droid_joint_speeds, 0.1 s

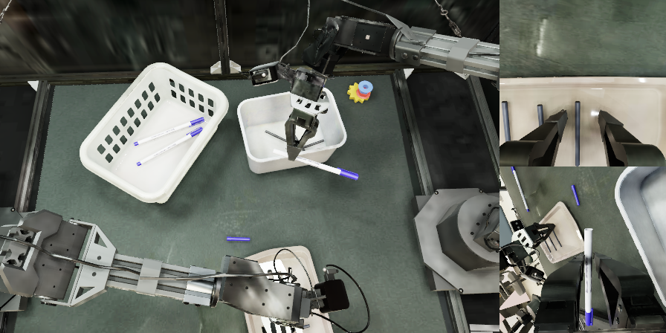R joints -43 11 13 38 79 -30, 144 -123 156, -56 31 -77, 70 -32 -64, 8. L joints -13 53 -41 1 80 -22, -111 -69 17, 0 2 -100, 98 18 1, 32. Camera -154 -27 796, 40 -2 -92, -5 -100 1

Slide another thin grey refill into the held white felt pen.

[0.17, 0.01, -0.05, -0.21, -0.07, 0.05, 1.00, 0.00, 0.01, 0.00, 0.00, -0.01, 0.00, 0.37]
